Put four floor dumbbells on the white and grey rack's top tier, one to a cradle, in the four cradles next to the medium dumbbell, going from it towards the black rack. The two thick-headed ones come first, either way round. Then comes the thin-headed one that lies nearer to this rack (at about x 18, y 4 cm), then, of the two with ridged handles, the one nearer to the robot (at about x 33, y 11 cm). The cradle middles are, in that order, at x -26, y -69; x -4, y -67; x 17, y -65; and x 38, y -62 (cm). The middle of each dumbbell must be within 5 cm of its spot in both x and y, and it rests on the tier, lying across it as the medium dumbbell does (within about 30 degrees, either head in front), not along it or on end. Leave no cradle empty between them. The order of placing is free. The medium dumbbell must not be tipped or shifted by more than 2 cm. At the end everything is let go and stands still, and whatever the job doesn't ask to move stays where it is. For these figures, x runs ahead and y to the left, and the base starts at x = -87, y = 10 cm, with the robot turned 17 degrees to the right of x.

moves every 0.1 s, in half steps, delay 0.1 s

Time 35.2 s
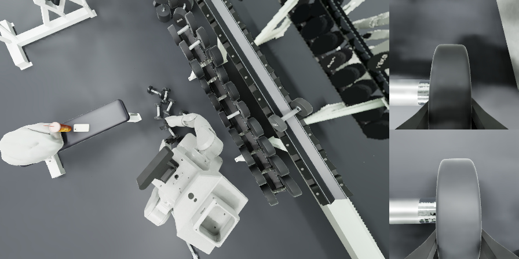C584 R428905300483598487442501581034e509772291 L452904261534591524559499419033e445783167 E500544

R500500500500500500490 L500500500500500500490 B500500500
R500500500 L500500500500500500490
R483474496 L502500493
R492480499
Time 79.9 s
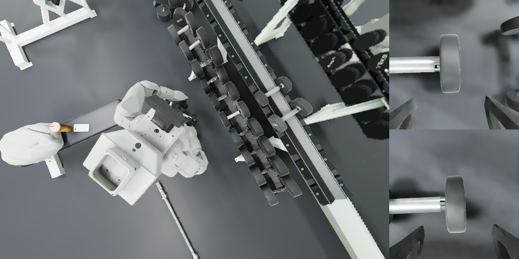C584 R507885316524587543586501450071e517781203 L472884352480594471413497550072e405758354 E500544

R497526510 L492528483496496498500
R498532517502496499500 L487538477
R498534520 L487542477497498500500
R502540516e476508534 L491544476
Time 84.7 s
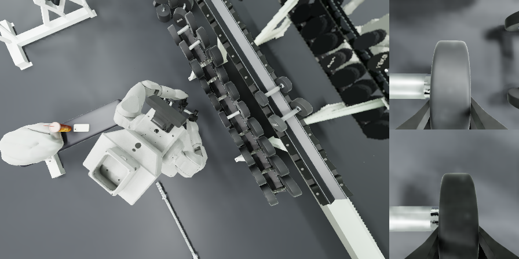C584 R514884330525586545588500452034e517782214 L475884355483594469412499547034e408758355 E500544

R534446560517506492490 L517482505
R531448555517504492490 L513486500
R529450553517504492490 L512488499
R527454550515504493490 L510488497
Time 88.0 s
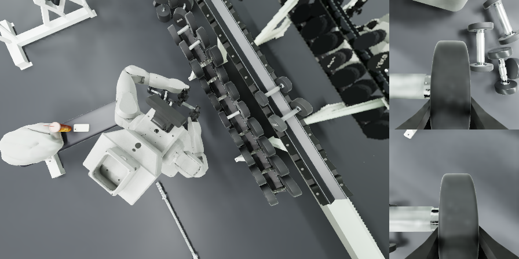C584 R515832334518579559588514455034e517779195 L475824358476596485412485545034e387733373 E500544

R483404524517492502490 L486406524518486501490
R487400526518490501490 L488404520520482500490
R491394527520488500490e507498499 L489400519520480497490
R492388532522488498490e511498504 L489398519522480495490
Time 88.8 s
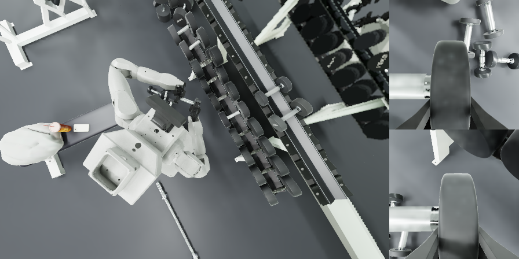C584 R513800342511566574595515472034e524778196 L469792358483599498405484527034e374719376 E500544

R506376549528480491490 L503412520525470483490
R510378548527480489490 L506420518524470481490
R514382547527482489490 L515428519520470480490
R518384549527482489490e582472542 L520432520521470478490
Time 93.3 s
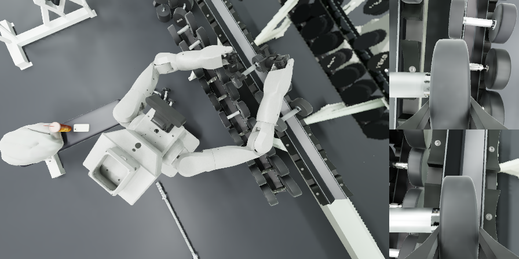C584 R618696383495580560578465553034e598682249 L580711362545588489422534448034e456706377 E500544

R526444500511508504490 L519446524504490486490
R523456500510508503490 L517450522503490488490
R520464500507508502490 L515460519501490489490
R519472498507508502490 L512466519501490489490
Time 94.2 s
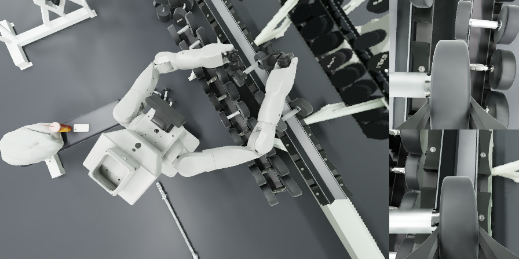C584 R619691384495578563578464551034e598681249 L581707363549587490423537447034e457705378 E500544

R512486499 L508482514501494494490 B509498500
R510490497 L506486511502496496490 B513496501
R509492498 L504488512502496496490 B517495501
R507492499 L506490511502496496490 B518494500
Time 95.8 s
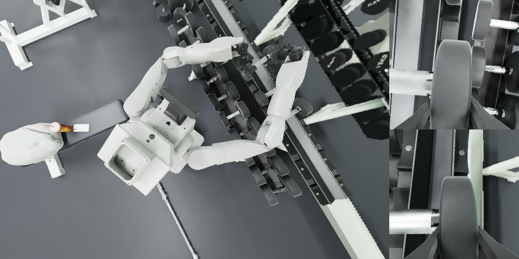C584 R635688394496576564580464548034e613680258 L596705374551586491425539446036e471705387 E500544

B519494501
B519494501
B519493501
B519493501
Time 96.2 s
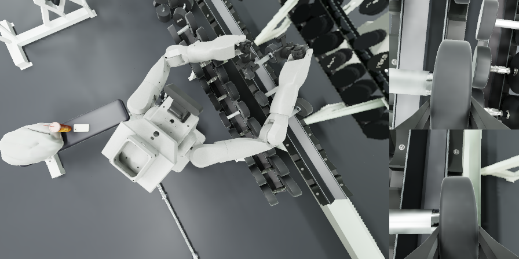C584 R639688397496576564579464549034e617680262 L601705377551586491426539446036e476705390 E500544

B519493500
B519493500
B519494501
B519494501
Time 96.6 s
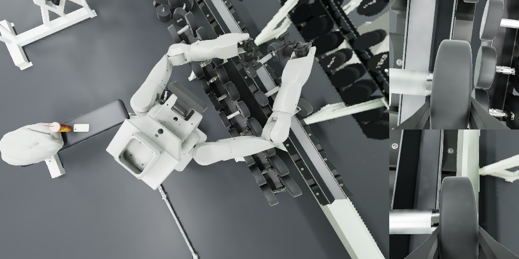C584 R643688400496576564579464549034e621680264 L605705379551586491426539446036e480705393 E500544

B515495501
B510497501
B506498500
hold
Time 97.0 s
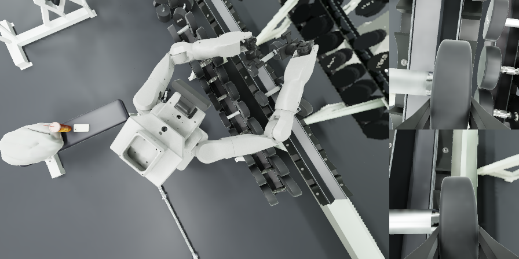C584 R646688401496576564579464549034e624680266 L607705381551586491426539446036e482705394 E500544

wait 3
R497508500497498500490 L497508492498502504490
R493516498 L492516483498504507490
R488530494496496498490 L489528476496508508490
R488544491493494498490 L484542470496510511490
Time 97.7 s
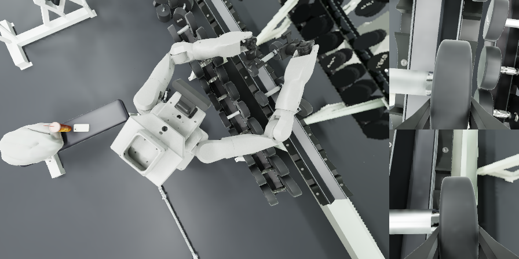C584 R645689400496577564580464549034e624681265 L607706380550586491425538445036e482705394 E500544

R485560491492492496490 L482556464494514512490
R482572494490492497490 L481568459494516515490
R486578498492490496490 L484574460494520515490e493514498
R488576501492488496490 L486574460494520515490e496512498
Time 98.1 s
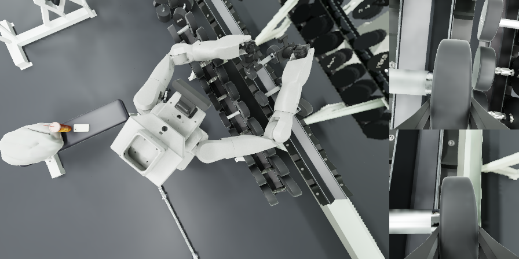C584 R645700399494580560579467551034e624684264 L606715377546588488423534446034e481708394 E500544

R493568508495490497490 L493564468494518512490
R497556512496492498490 L496556475495516509490
R498546514499492496490 L498550478495516507490
R495544514499492496490 L499548476495516507490
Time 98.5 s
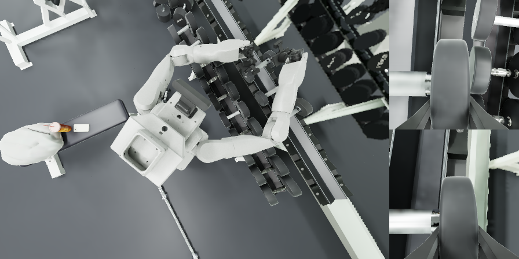C584 R646708400495580560579467552034e624687264 L608722378546588487422533447034e481710393 E500544

R492560503493492498490 L488558469494516512490
R489574496490492500490 L480566465492514516490
R486586488486492501490 L472576461492514519490
R484594482483492501490 L465582462492514522490
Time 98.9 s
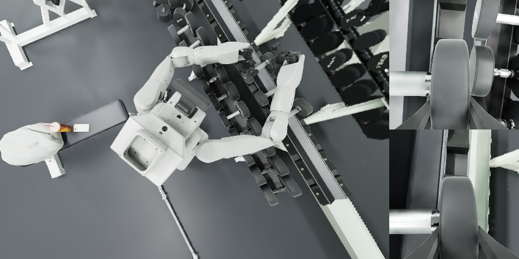C584 R647712400494581559580468552034e624689265 L608726378545588486421531447034e481711393 E500544

R484600480480492500490 L465588462491514525490e492514499
R483606478478492502490e494536502 L462592461491516525490e492514499
R481604479480492500490e494536502 L462588461491516525490
R481602479480492500490 L462588461491514525490
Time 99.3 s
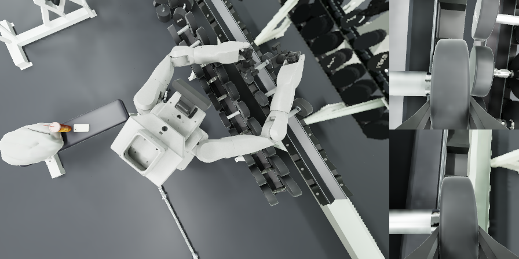C584 R647712400494581558580469552034e624689266 L608726379544588486421531447034e481710393 E500544

R481600479480492500490 L462588461493514523490
R481600479480492500490 L462588461493516523490
R481600479480492500490 L462588461493516523490
R481600479481492502490 L462588461493514523490
R482592481483492501490 L466576466493514521490
R482594481483492501490 L465576464492514522490
R484580482486494501490 L466576466493514521490
R481566485487496505525 L467570467490512520525
R477552487487498510525 L467564467488510520525
R474542483487498510522 L461554467488510520523
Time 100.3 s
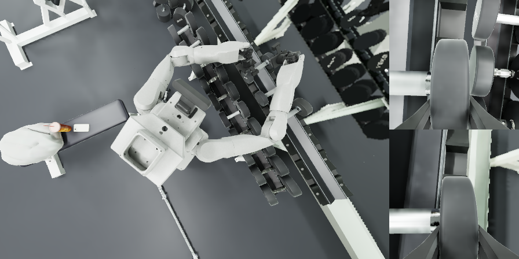C584 R647714400495582557579468552055e624690265 L608726379544588486421531447055e481710394 E500544

R473528478489498511505 L457544468489510521506
R474500470489496509500 L448520469490510520500
R476482460489496509500 L445498472492510519500
R479490463500512510500 L435496472489518519500
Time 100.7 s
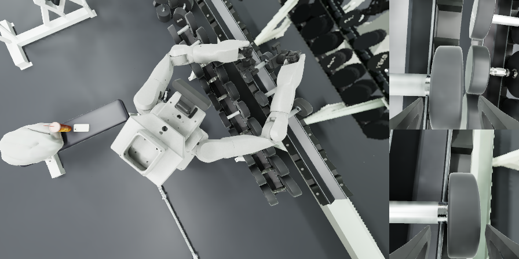C584 R645704397494581559580468551057e625690261 L604717378544589484420530447057e478706396 E500544

R478508469511526514500 L429506474488524517500e464476523
R466542463514528522500 L408546473488528520500e440494527
R457574458511524527500 L388574476490528523500
R444580457512520529500 L369606475491528525500
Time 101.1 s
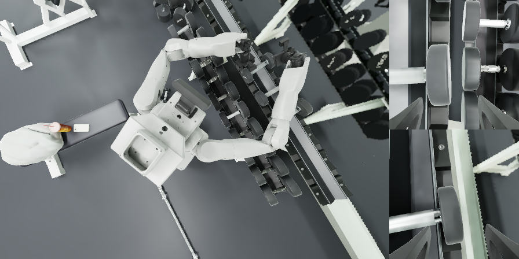C584 R644695393502568573590467529057e626694253 L594711377543588479416531456057e469703400 E500544

R434572458516518530500 L355634471491530527500
R428568457516514530500e486584430 L350656467489528529500
R424564455516514530500e485576425 L352662466491526530500e387542507
R425568452515510529500e484568424 L355660466491524530500e390536502
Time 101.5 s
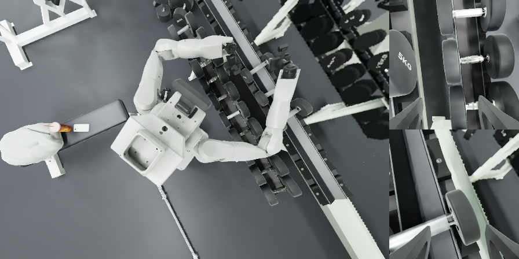C584 R637693388504554584596474512057e624705243 L573726374536590474409528468057e451708403 E500544

R427578455511506527500e482560428 L356654468491524530500
R425578459508500524500 L361646471491522527500
R429576464504498522500 L357658467491522527500
R434572468504498522500 L355664461492522529500
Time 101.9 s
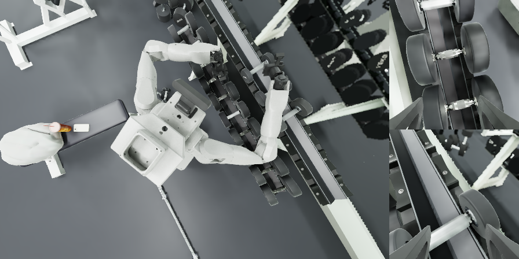C584 R629695380506543590599484501057e622713231 L555744373530591473406524478057e433712402 E500544

R435572469505496519500e489518443 L354660462491520530500
R433574469504494518500e490506439 L355656461491520530500
R440570466502494516500 L355654461491520530500
R444558467504496515500 L354656459491520530500
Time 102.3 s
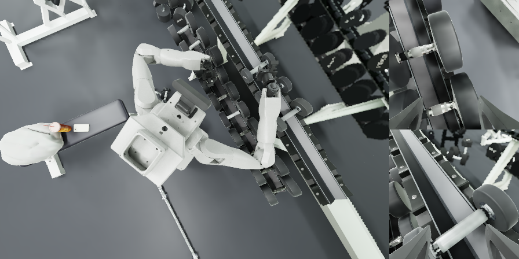C584 R621696374506531595600491497057e620716220 L535767372522594472403519487057e416717399 E500544

R440568468502496516500 L354654456491520530500
R434574468502494516500 L352652456491520530500
R434576468501492514500 L352650453491520530500
R440572466500492513500 L351648452489520531500
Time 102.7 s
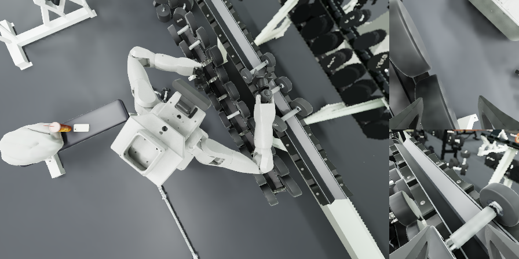C584 R615699369506524597600496495057e618717213 L520785371515595473401514494057e405719395 E500544

R442568464501494514500 L349648450490520533500
R442570464500494513500 L349648450490518533500e446534461
R442574464499494511500 L349646450491518530500e450536458
R440574463500492510500 L344650444489518531500
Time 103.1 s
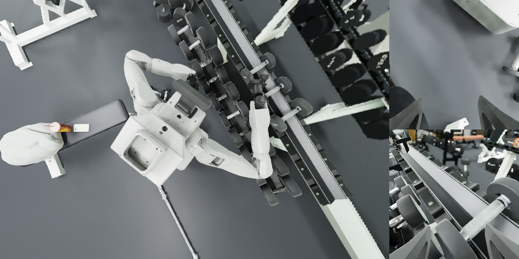C584 R609702363507517598600499493057e616716204 L505805370508596474400509503057e397722390 E500544

R442572462500492510500 L338650442489518534500
R445576459499494508500 L342644443489518534500
R445574459498494507500 L347638444490518533500
R444576457498494507500e482494454 L346638443490520533500
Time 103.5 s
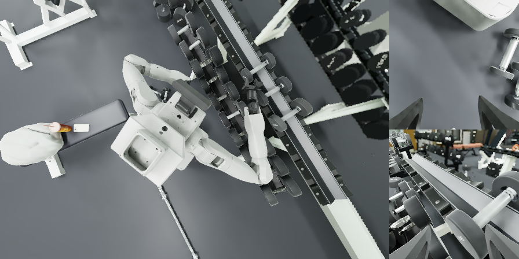C584 R602706355508509599600501492057e614713194 L485831368497597475401499511057e392727385 E500544

R444576455497494505500e480492455 L344638439490520536500
R443584453497496505500 L346636435490520536500e486554455
R441590450494496505500 L348634436489520534500e487558451
R445588449492496503500 L342642431490520536500e491562449
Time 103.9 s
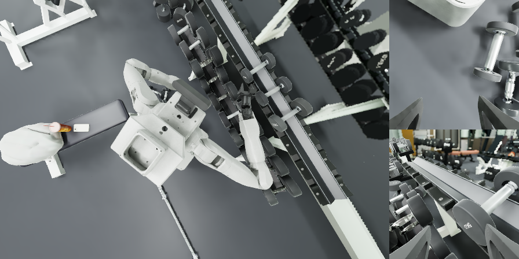C584 R597711348511505599599499489057e612709187 L473848368488597477402493518057e391733381 E500544

R447586448493496501500 L330646425488520540500
R450592443492496499500 L336636420488522540500
R450596440490498497500 L349626430490522539500
R450604433487500493500 L354626434490522539500e522574440
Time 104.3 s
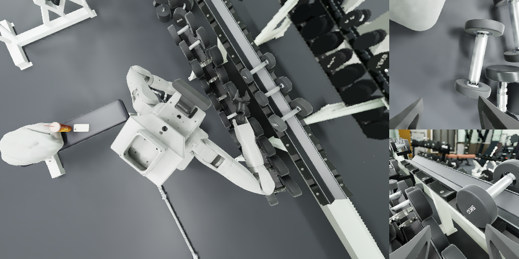C584 R592719339514502599599493486057e610703181 L454873365473594479406479527057e395744374 E500544

R450608430485502491500 L356624435489522541500e527582431
R456608430484502490500 L354618424488522543500
R461608431483504488500 L362604417488524543500
R469594443483502491500 L392570427488520537500
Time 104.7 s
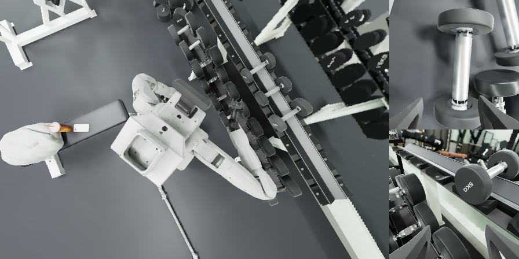C584 R588732327522502598595478479057e608697176 L440894363458589481413466536057e402755366 E500544

R470580455483500498500 L412546442491516530500e519546447
R472560471487498503500 L425520452491512525500e499528460
R474546483489496506500 L421508450493510523500
R473542488491494507500 L410504443491510525500
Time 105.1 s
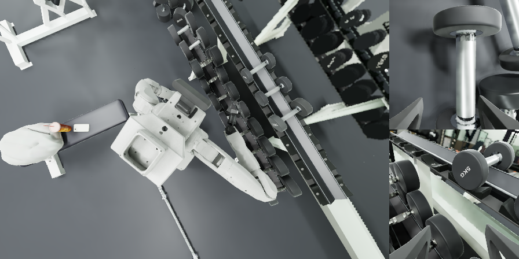C584 R587737323525504597594474477057e608696175 L440900362454587483415464539057e407761361 E500544

R473542488491494507500 L415504447492508522500
R475542487488494507500 L421502450492508522500
R483530491492496506500 L422500452492510522500
R492514496 L441502460494506515500
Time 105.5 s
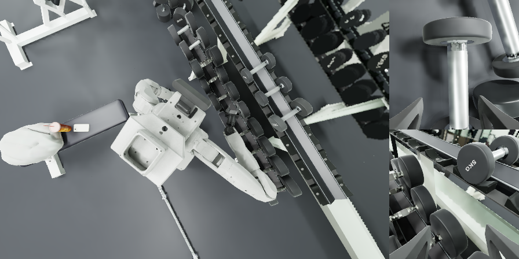C584 R585741322523508597595475480057e607696174 L434900359448584482419459542057e406762360 E500544

R493508498 L470500478496502508500
R494506499 L488498494
R499504498 L497498502
hold
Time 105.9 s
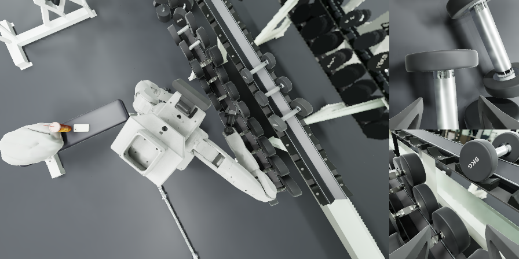C584 R584742322522509597595476480057e607697174 L429900355445581481421457544057e405762358 E500544

hold
hold
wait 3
L501502504500500497495
L503504510499498496495
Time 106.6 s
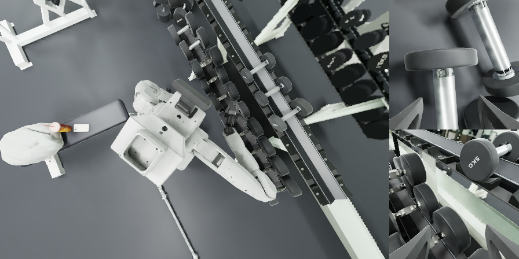C584 R584742322522509597595476480057e607697174 L429900355445581481421457544056e405762358 E500544

L506512521499496493500
L506518531499494493500
L506522533499494493500
L509526531500494490500
